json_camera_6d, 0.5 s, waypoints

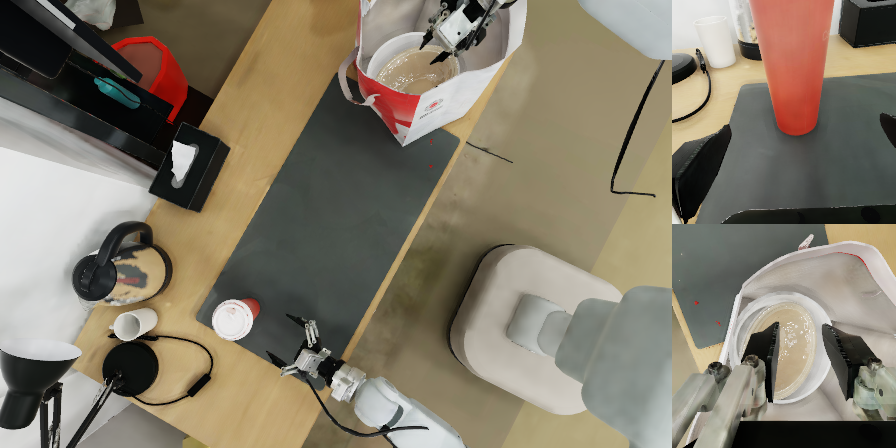R 176 -324 731, -36 14 92, -69 -71 -16, 29. L -151 270 960, -83 -45 33, 50 -87 5, 98. Camera 1063, 0 -5 -100
{"right": {"position": [0.176, -0.324, 0.731], "rotation": [-0.633, 0.693, -0.345, -0.688, -0.708, -0.162], "gripper": 0.029}, "left": {"position": [-0.151, 0.270, 0.960], "rotation": [-0.266, -0.211, -0.941, 0.496, -0.867, 0.054], "gripper": 0.098}}

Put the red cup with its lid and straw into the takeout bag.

{"right": {"position": [0.175, -0.324, 0.730], "rotation": [-0.632, 0.695, -0.344, -0.688, -0.707, -0.164], "gripper": 0.030}, "left": {"position": [-0.238, 0.226, 0.995], "rotation": [-0.277, -0.205, -0.939, 0.478, -0.877, 0.051], "gripper": 0.098}}
